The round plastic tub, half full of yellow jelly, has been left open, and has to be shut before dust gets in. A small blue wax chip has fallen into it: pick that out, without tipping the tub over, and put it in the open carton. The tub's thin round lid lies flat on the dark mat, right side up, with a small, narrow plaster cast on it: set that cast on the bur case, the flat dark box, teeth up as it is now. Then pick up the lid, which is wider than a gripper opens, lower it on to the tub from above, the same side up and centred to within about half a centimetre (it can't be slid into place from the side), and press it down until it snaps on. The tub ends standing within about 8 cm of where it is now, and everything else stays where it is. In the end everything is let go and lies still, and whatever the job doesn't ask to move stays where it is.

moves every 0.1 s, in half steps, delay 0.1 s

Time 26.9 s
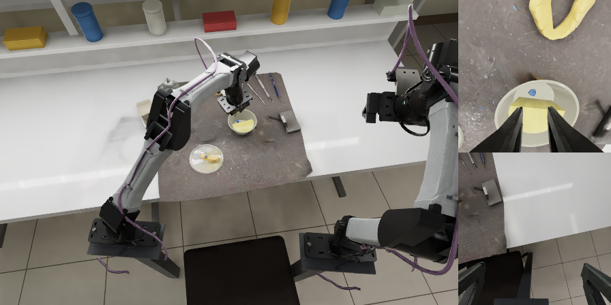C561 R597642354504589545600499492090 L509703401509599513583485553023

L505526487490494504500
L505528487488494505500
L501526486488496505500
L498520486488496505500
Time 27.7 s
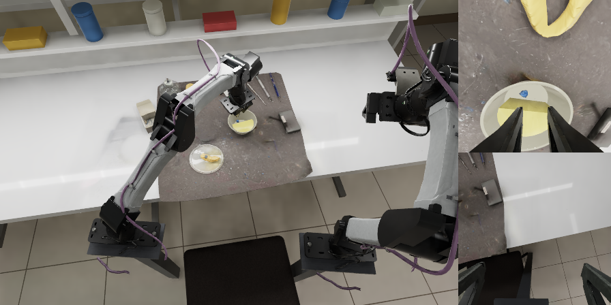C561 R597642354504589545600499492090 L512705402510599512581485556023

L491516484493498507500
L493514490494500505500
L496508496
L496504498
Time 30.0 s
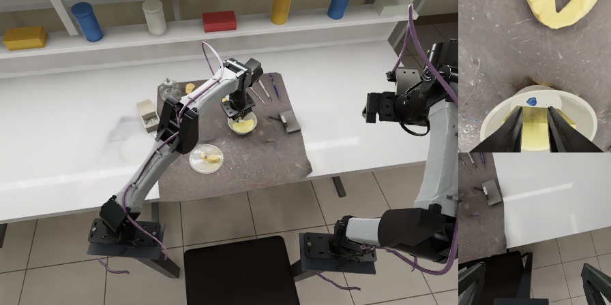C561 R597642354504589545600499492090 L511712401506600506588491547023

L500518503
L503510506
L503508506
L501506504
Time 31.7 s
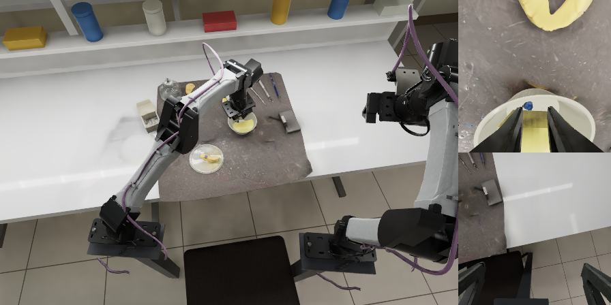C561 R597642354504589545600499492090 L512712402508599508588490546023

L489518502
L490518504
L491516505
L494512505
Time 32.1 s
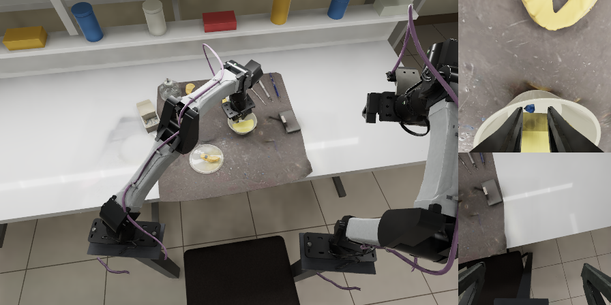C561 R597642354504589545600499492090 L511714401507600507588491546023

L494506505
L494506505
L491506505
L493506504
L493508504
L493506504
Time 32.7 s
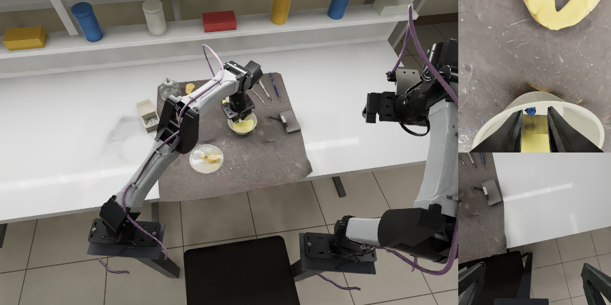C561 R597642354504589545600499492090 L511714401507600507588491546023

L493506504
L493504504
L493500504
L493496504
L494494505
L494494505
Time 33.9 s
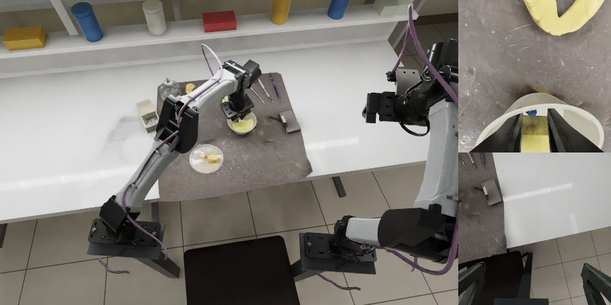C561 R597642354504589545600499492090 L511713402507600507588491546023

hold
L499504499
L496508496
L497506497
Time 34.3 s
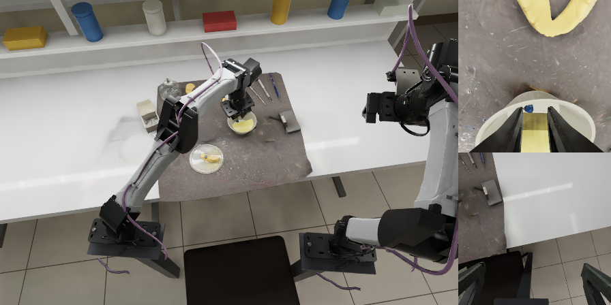C561 R597642354504589545600499492090 L511712402508599507588490546023

L497506497
L499504499
hold
hold
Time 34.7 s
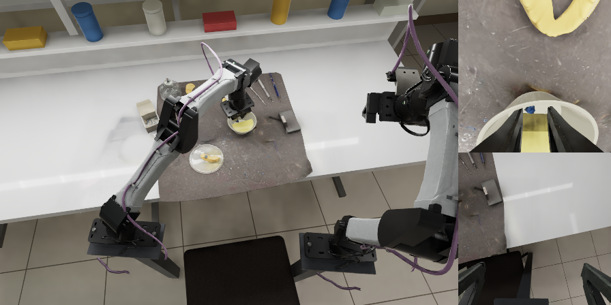C561 R597642354504589545600499492090 L511713402507600507588491546023

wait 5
L503498503
L503498503
hold
hold
hold
L501502501
L501504501
L501508501500500500494
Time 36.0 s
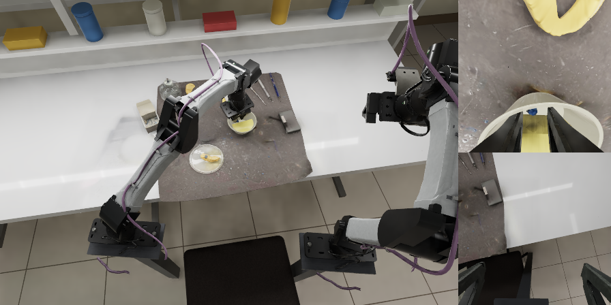C561 R597642354504589545600499492090 L511713402507600507588491546023

L500508500499500501494
L500508500499500501488
L499506499499500501490
L496506496499500501495
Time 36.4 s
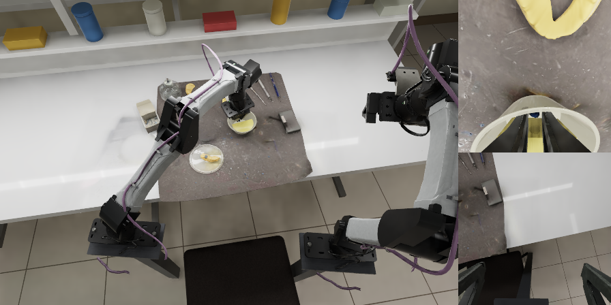C561 R597642354504589545600499492090 L511714403507599508588490546009

L495506494
R497500500 L495508494
R496502501 L496508496
R472516502494488500500 L496496496
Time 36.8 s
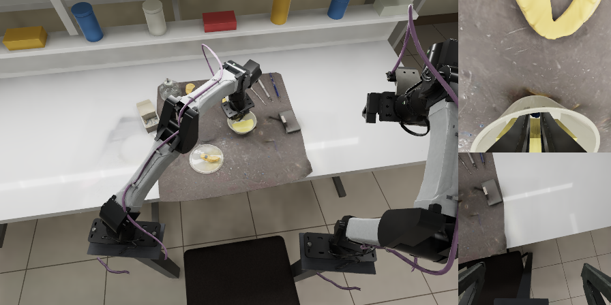C561 R597642354504589545600499492090 L511714403507599508588490546009

R449528503492478500500 L496484496
R429536505490472501493 L496462496501500499500
R425538507492474500493 L496442496503500497500
R425536509493478498500 L495426494504500496500
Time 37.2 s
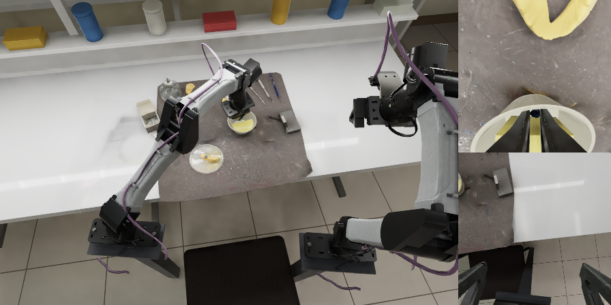C561 R589647354497592540600501505085 L511714402507599507588490546009

R449524512499486499500 L499418499507500493500
R451524512499488499494 L503408503510500491500
R446528515497488497494 L504406504513500491500
R429536514496482496500 L503410503513500491500
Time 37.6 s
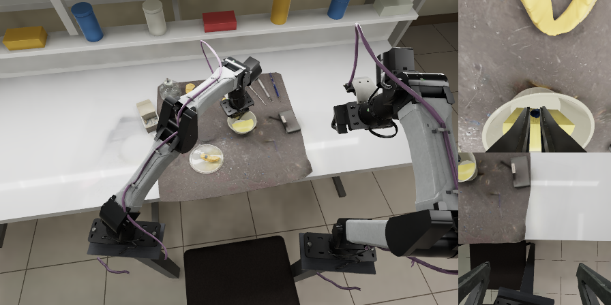C561 R578653354493593536599501517079 L511710402507599508588490546009

R446528515497488497500 L501424501509500492500
R450530516497488497494 L496438498506500495500
R445530517497488497494 L492452500
R428538517494482497500 L487456498501502499500
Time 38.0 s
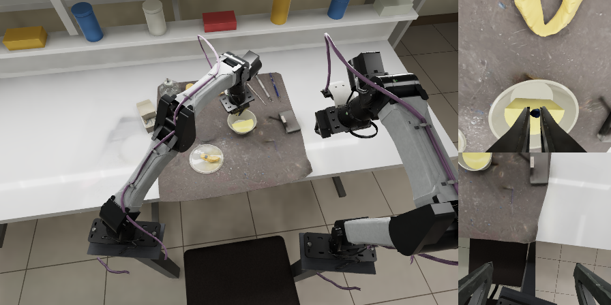C561 R568658355491595531596500528074 L511704402509599510588487546009

R444530513496488498500 L487456501
R446530515497488497493 L469454501500506500500
R441532513497486497493 L448464499496508504500
R426540514496480496500 L428470495490510507500
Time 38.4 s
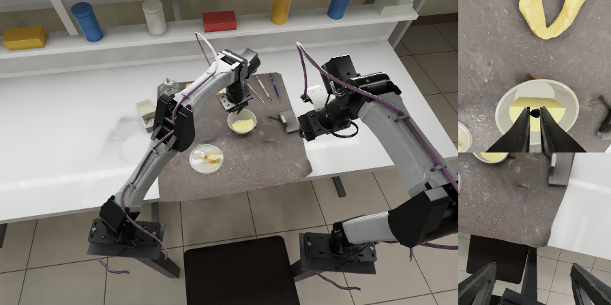C561 R556664356488596526592501539066 L507704402507599508589490545009

R444532513496486496500 L442460496493510504500
R444532513497486497494 L439450496499512499500
R440532514497486497494 L432450491500514497500
R426538514496480496500 L421450491502514496500
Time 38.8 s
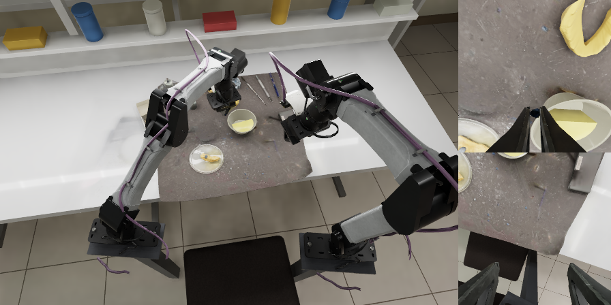C561 R548670357488597521588501548062 L496705401502600501590498543009

R441528513497486497500 L447448510510512491500
R440522517500486497494 L448456515510512491500
R433516521501484499494 L446464509509514492500
R418522523500480497500 L430466504506516492500
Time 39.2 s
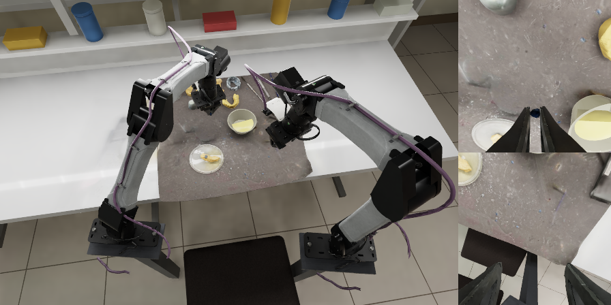C561 R538677357489598514583501556057 L484703401501600500592499539009

R435520518500484497500 L445462505506514492500
R438522516500484497493 L443458509509514492500
R434522514500482497493 L443460506509516492500
R419528518499476496500 L431466498505516493500
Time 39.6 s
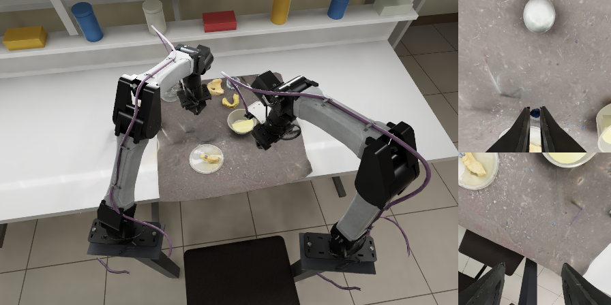C561 R526682358490599510576501565049 L471703401500600498594500534009

R436522516500480497500 L445466505507512493500
R437524514499480496495 L442466505507514493500
R434524511499478496495 L442466502507516493500
R420530511497474494500 L429466500506518495500
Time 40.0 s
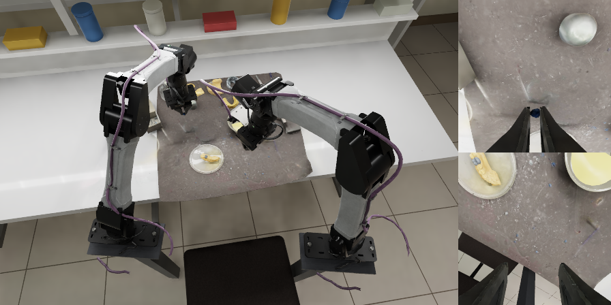C561 R516688361491599507569501572045 L459703401500600497596501529009

R440528503496478493500 L443464503507514493500
R445528502495478491500 L440468503506514495500
R443528503495478491500 L439472499507516496500
R428534504495474491500 L427474497506516497500
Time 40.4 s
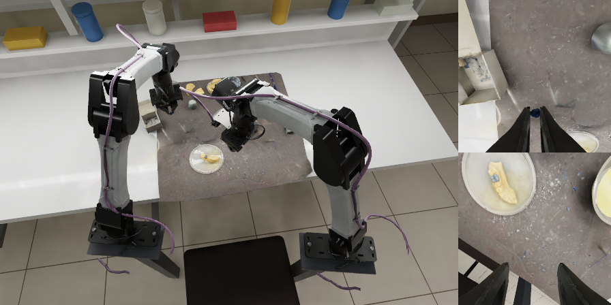C561 R506692362492600505562501578045 L449702401500600497597501525009

R445532499495478491500 L441472497507514496500
R454530494495478488500 L452474504509514498500
R462524497495480488500 L466476504509514498500
R459522500495480488500 L469480501509512498500
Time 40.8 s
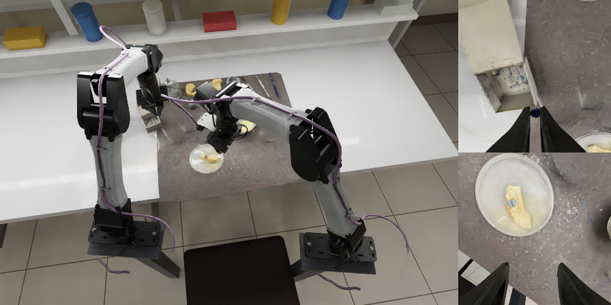C561 R495698363494600502553501585045 L438703400500600495598501520009

R466524496495480488500 L469478501507510499500
R478522491495482488500 L472478502507508499500
R488518490495486488500 L480474505509508498500
R489514491496488490500 L487476504509506498500
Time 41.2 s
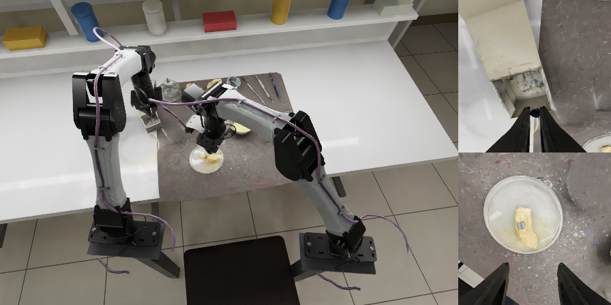C561 R488701364496600501547501588045 L433704400500600495598501517009

R490514493496488490500 L493476501509504498500
R490514493496488490500 L496476501507504499500
R492516491496488490500 L497476503507504499500
R492516491496488490500 L496474504509502498500
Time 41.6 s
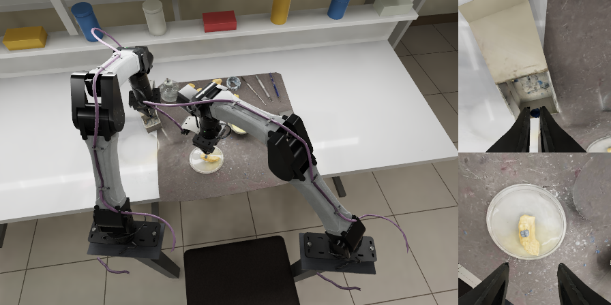C561 R485702364497600501543501590045 L432705400500600495599501515009

R498514489496490490500 L496474504509502498500
R502510490495492491500 L497474503509500498500
R507508490496494493500 L499474501507500499500
R506506492496496493500 L501474501507500499500
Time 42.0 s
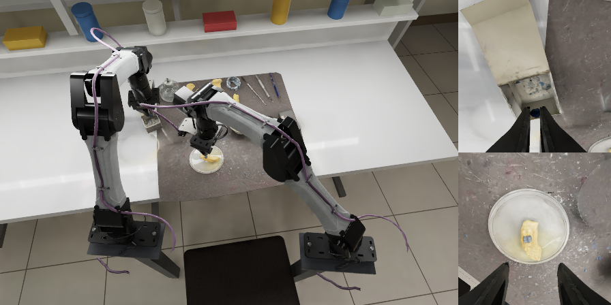C561 R484703364498600500540501592045 L431705400500600495599501515009

R506506492497496494500 L501474501507500499500
R506506492497496494500 L501476501507500499500
R505508493497496494500 L501482501
R503508494 L501492501
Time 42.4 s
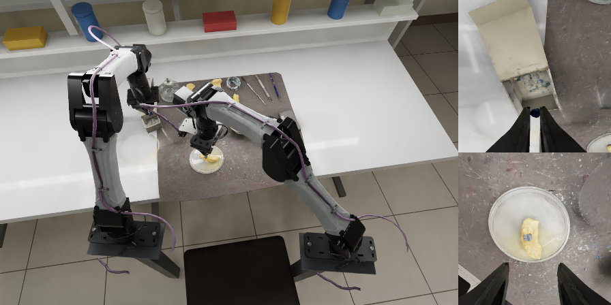C561 R485703364500600499539501592045 L431701401500600499599500515009

R502506496
R501500499 L500506500
L500504500
L500504500
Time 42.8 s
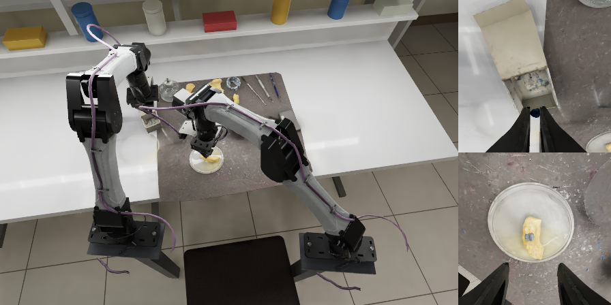C561 R485704363502600498538501592045 L431701401500600499599500515009

R499496501 L501504499
R499496501 L501504499
L500504500
R499496501
R499496501
R499496501
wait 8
R494504503
R490512504501502501500
R484532504
R484554501499504499500
R485558498
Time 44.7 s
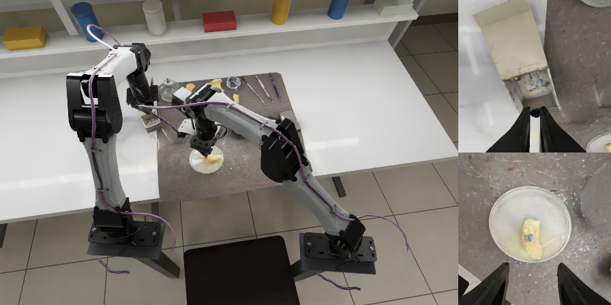C561 R484704364500600499538500592045 L431702401500600499599500515009

R489562497497504497500
R493554498
R497548500
R502546496
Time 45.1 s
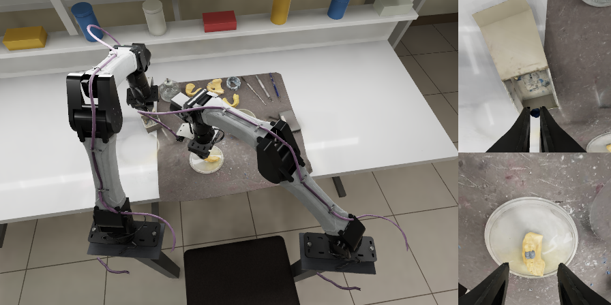C561 R482710364500600500538500592045 L431702401500600499599500515009

R503546494497504497500
R503544494
R502542496
R500532497
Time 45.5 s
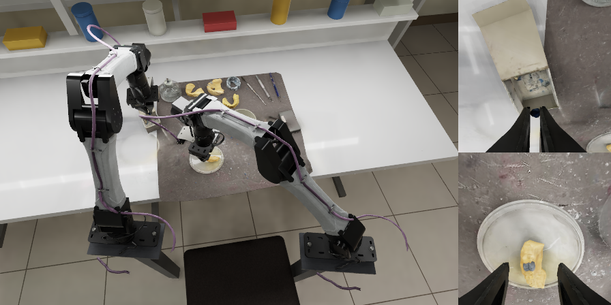C561 R482714364501600499539500592045 L431702401500600499599500515009

R502530496
R506534495496504496500
R507534493496504496500
R507530493496504496500
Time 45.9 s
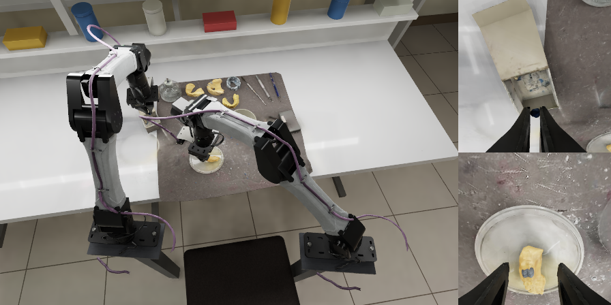C561 R481714364499600500539500592045 L431702401500600499599500515009

R509530492496504496500
R509528492495502494500
R509526492495502494500
R507524493496502496500
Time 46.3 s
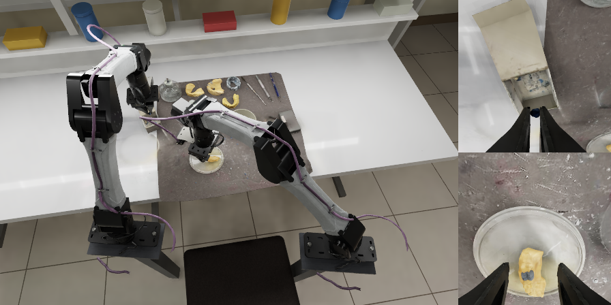C561 R481715364500600500539500592045 L431702401500600499599500515009

R506522495
R505518493
R503514494
R502508496
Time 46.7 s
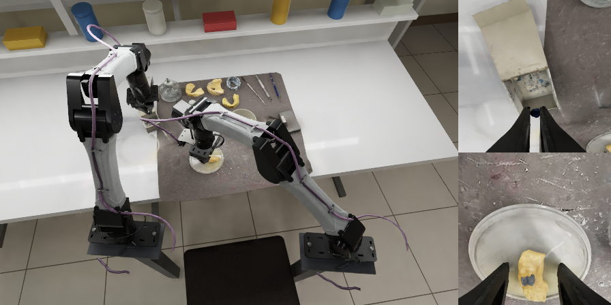C561 R482717364501600499539501592045 L431702401500600499599500515009

R500506497
R500506497
R500506497
R500506497
R500506497
R501506499
R501506499
R501506499
R501506499499500499468
R501506499499500499468
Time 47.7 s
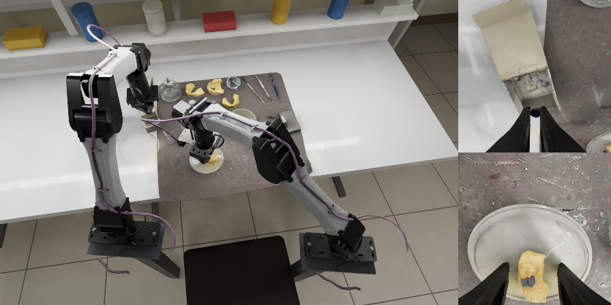C561 R482717364501600499540500592029 L431702401500600499599500515009

R503508497499500499483
R503508497499500499489
R503506497499500499489
R503506497499500499489
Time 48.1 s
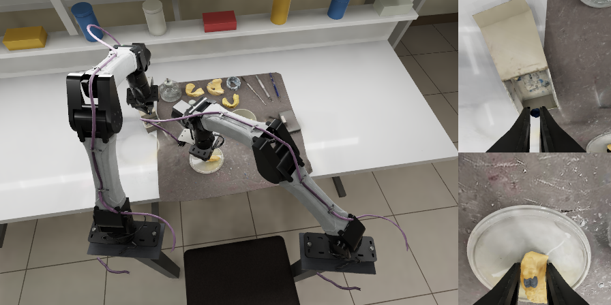C561 R482717364501600499540500592024 L431702401500600499599500515009

R503486497
R503466497
R501432499
R501396499
R515386508503506503490
R535394511503510503490
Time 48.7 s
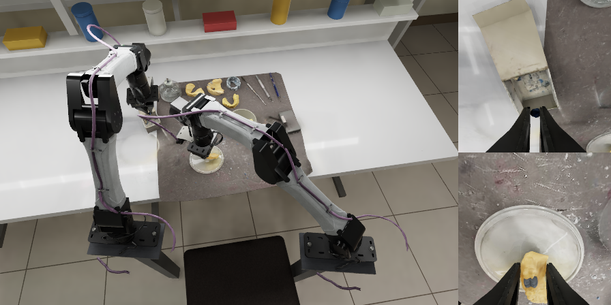C561 R480710365500600500540500592024 L431702401500600499599500515009

R569428519499516499490
R579432536501520501490
R581426556507524507490
R572422567512524513490
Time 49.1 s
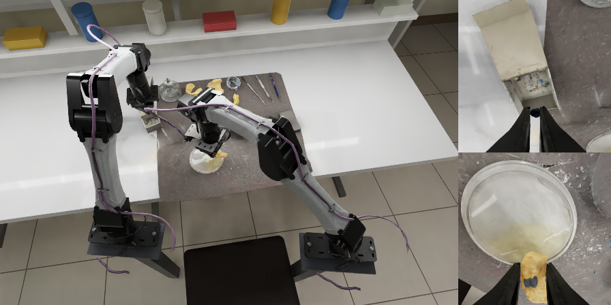C561 R493711366508599493547503588024 L431702401500600499599500515009

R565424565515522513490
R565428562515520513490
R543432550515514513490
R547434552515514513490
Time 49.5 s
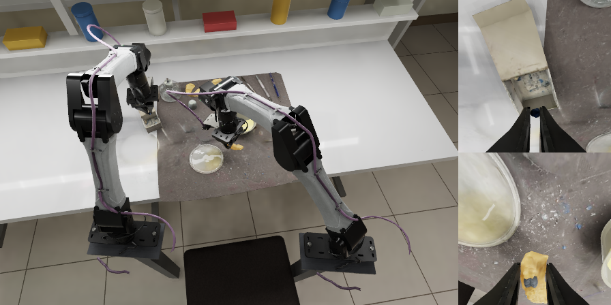C561 R504709372507599492556502583024 L431702401500600499599500515009

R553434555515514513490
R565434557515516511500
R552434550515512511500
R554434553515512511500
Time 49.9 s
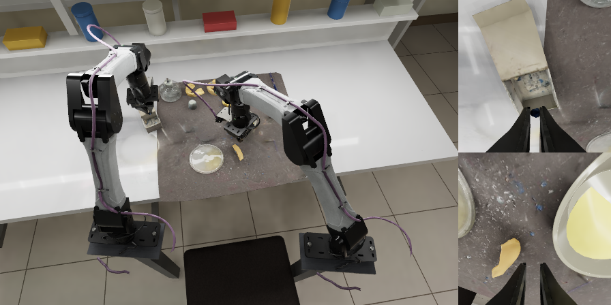C561 R514709378506600492564502577012 L431702401500600499599500515009

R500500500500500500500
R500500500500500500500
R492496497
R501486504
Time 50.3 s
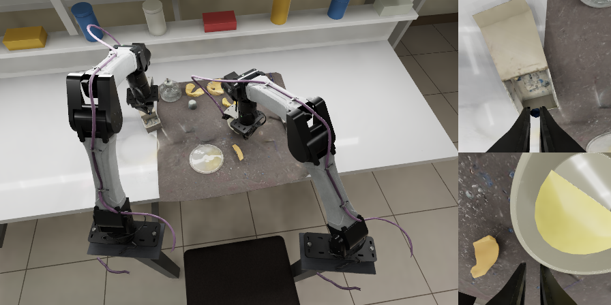C561 R517712379507599491566502575012 L431702401500600499599500515009

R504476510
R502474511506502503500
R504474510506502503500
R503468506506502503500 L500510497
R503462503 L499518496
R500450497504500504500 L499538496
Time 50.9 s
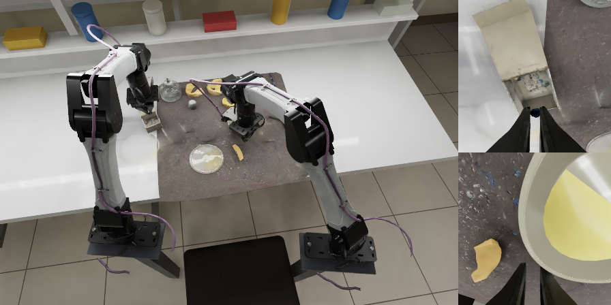C561 R517712379507599491566503575012 L431702401500600499599500515009

R500438494504498504500 L499558493
R496436490503486500500 L499562493
R492436488500472497500 L499560499
R481442485500458494500 L500544503
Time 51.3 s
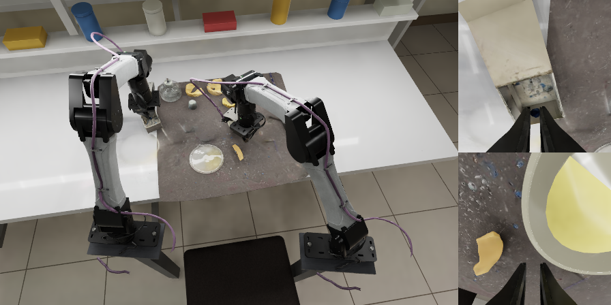C561 R518709377508599489564503577012 L431709399500600498599500515009

R473454476499448493500 L500532503
R475476464495444486508 L499522501501500499512
R479492459491442481508 L499518499500500500512
R482494462495442480531 L499518496500500500508
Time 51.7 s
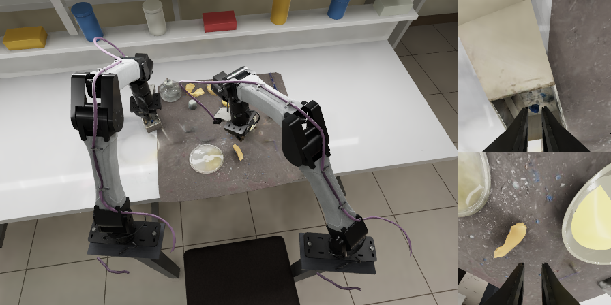C561 R511705374513599491543502590020 L431711401500600499599500515020

R483488467497442481527 L500516494
R484484468499442482540 L499506493
R484484471501444483527 L499496493
R491486481502450485530 L500476494
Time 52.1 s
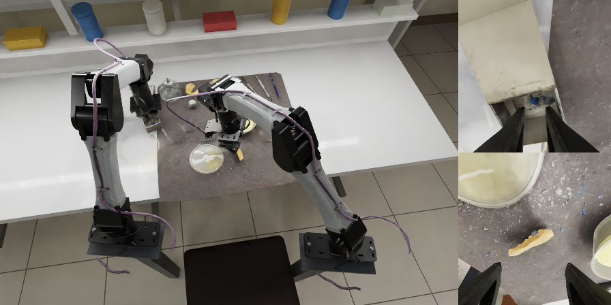C561 R508705369521598494521501598066 L431712401500600500599500515020

R499488490502456485518 L500464494
R506488497501464486509 L500454497
R510490499502470487500 L500450500
R508490500500476489500 L500452500
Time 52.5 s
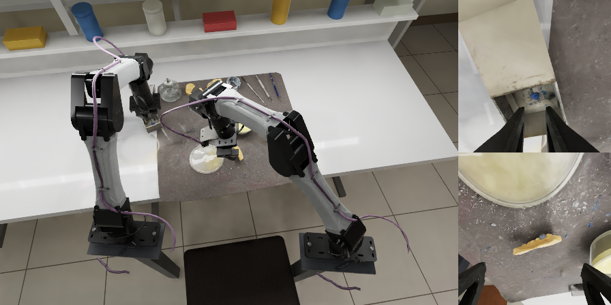C561 R506705367527596500502500600089 L431710400500600498599500515020

R507490499500476489500 L500454497
R506488497500474489500 L500452500
R506490497500472489500 L500448500
R506490497499470487500 L500446503
